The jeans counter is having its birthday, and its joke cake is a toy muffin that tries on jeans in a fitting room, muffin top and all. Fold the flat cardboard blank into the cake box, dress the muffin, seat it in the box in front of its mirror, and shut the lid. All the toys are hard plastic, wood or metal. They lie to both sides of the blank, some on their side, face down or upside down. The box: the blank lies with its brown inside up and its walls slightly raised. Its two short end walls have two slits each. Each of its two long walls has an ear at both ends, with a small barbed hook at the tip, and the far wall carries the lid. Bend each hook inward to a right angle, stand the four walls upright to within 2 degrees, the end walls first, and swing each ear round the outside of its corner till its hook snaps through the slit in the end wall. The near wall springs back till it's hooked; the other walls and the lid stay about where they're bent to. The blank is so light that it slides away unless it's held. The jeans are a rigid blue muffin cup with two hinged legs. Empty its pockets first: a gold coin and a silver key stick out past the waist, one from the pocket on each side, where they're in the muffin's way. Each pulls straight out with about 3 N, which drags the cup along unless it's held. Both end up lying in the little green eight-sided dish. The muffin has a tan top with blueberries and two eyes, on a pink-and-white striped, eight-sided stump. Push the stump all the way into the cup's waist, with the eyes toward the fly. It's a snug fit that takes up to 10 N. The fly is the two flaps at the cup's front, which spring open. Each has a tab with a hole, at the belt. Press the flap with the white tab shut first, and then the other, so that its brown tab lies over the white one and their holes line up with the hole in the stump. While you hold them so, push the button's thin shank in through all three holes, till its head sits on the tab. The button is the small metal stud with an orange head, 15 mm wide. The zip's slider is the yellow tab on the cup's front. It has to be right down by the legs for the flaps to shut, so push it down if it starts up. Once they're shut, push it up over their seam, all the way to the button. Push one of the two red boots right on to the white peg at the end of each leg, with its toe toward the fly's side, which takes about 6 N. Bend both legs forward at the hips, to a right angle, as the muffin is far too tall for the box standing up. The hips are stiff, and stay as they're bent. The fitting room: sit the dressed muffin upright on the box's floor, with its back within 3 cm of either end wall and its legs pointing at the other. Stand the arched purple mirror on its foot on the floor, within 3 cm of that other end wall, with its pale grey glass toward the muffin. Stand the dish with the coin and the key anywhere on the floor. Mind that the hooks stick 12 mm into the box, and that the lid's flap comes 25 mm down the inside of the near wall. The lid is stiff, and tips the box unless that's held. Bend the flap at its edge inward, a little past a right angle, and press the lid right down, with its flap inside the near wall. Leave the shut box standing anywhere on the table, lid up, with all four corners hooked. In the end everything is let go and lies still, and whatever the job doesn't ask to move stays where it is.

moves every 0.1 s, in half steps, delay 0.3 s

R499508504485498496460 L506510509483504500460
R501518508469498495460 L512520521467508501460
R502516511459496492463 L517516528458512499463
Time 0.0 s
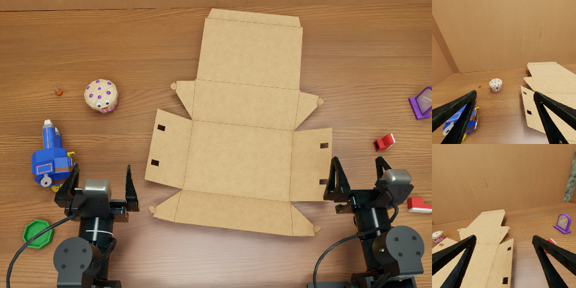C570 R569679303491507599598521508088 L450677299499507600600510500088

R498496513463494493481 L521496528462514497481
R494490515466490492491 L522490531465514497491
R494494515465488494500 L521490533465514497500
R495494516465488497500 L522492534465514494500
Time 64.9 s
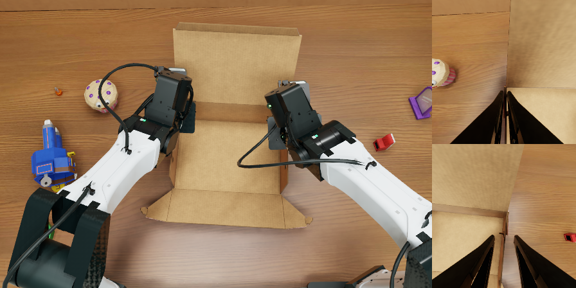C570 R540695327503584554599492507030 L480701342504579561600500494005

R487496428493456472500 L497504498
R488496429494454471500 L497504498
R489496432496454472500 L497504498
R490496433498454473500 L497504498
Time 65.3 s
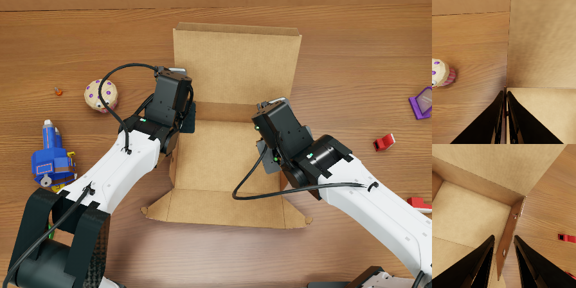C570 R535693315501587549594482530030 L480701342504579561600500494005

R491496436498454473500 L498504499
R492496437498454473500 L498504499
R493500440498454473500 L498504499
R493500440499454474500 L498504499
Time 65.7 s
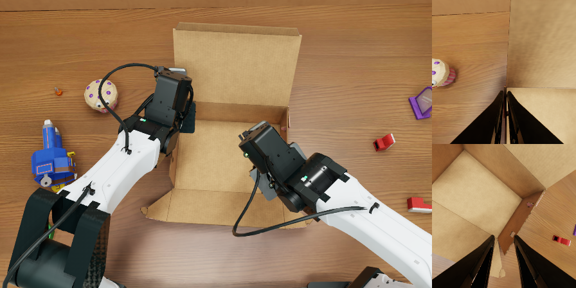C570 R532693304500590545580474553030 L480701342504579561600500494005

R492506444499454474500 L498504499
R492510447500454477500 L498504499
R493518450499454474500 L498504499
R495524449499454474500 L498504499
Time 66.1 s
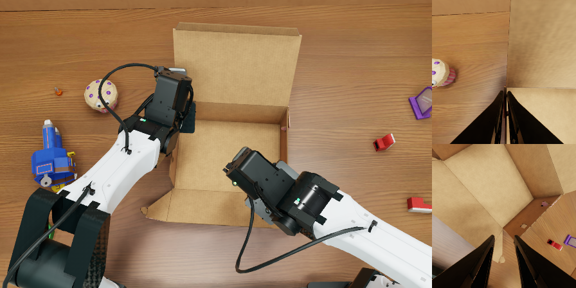C570 R529693293499591541561468572030 L480701342504579561600500494005

R495530454499456474500 L498504499
R497532463501460476500 L498504499
R499530472501466478500
R504524485502478484500 L498504499
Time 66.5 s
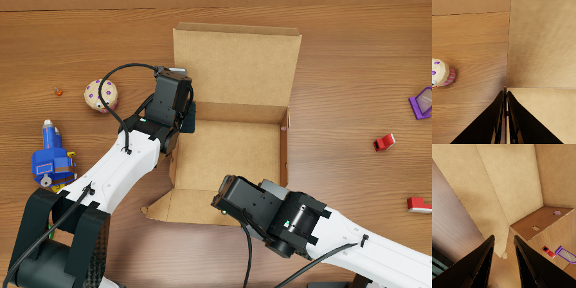C570 R525696284499592538539465585030 L480701342504579561600500494005

R504520488504482485500 L498504499
R504518488502484487500 L498504499
R502520487502482487500 L498504499
R501520488502484487500 L498504499
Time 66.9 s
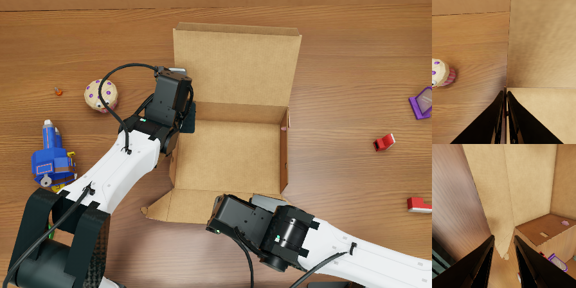C570 R524700280500593537522464591030 L480701342504579561600500494005

R501520488502484487500 L498504499
R503520490502484487500
R504518491504486488500 L498504499
R506512495503490490500 L498504499
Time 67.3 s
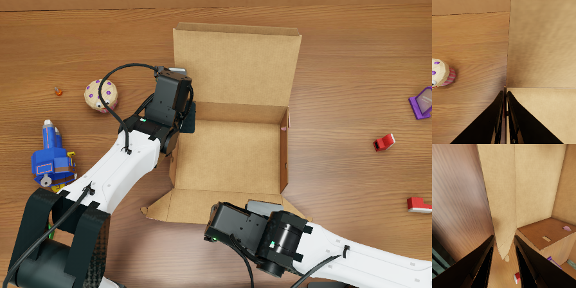C570 R523702278501593536514464592030 L480701342504579561600500494005

R507510498503494492500 L498504499
R508506499505496494500 L498504499
R508506499505496494500 L498504499
R509506502505496494500 L500504497
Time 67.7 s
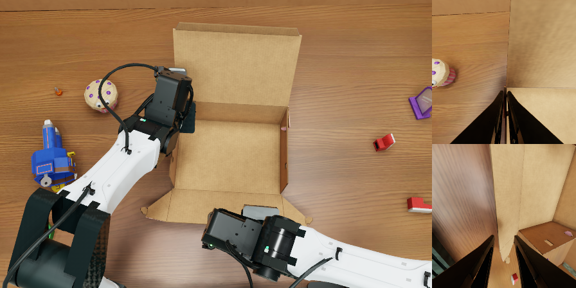C570 R522703276501593536508464593030 L480701342504579562600500494005

R509506502504498495500 L498504499
R506504502
R504502501 L500504497
L498504499
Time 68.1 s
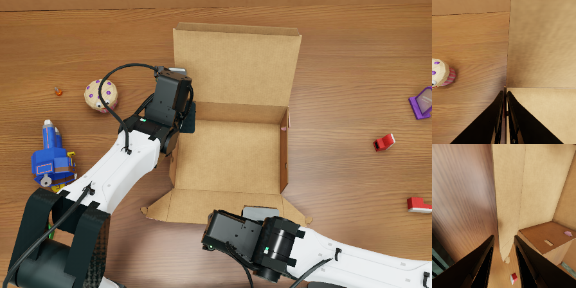C570 R523704276502593537507463593030 L480701342504579562600500494005

L498504499
L498504499
L498504499
L498504499
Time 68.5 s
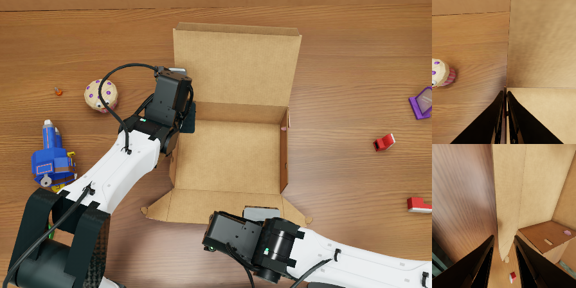C570 R524704276503593538506462592030 L480701342504579562600500494005

R498518499 L498504499
R498536496 L498504499
R502550494 L498504499
R505554494498500496500 L498504499
R505540504 L498504499
R506526512 L498504499
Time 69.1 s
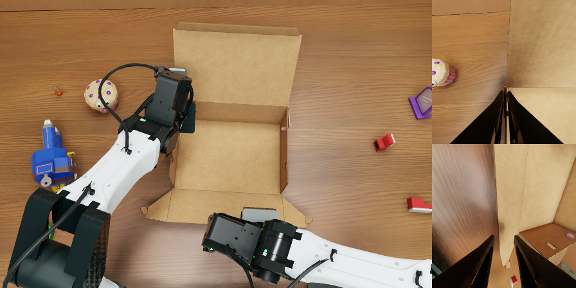C570 R523708276502592538506462592030 L480701342504579562600500494005

R505498524490500500500
R506480532484500501500
R500466537476500502500 L498504499
R485456541471496509500 L498504499
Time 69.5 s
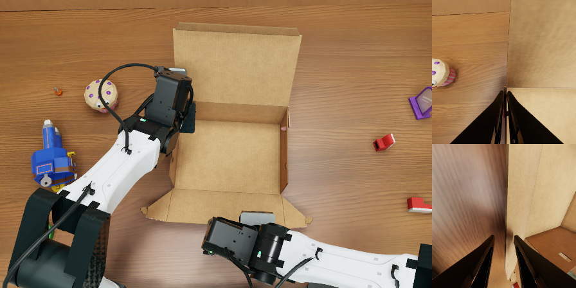C570 R523714277502592538504462592030 L480701342504579562600500494005

R478456546469496512500 L498504499
R478458553472496511500 L498504499
R478466556474496511500 L498504499
R478472556479496512500 L498504499
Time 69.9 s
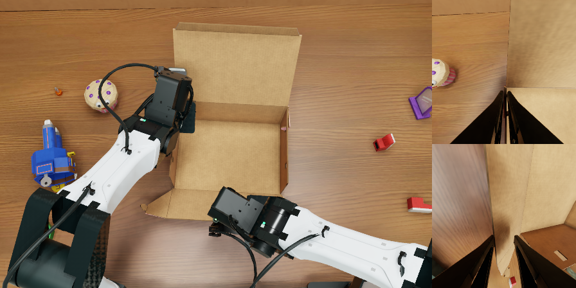C570 R526711282506596526505474596030 L480701342504579562600500494005

R478476556486498512500 L500504497
R480480547494498511500 L500504497
R484484538493498510500 L500502497
R486486529491500508500 L500502497
